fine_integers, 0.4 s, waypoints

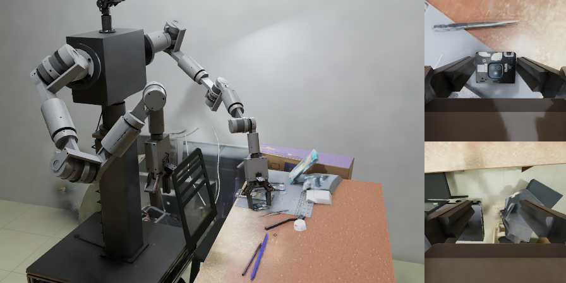R 397 -473 263, 1 2 -100, 2 -100 -2, 74. L 591 48 12, 20 -27 -94, -79 -61 0, 69. Camera 985 -1612 919, -32 88 -34, 94 34 0
39703,-47296,26341,-31217,-358,-126,7420,59079,4806,1153,26533,-12988,4586,6853

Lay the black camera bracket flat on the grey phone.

39698,-47303,26328,-31213,-347,-108,7420,58999,4905,3329,26583,-12897,4612,6441
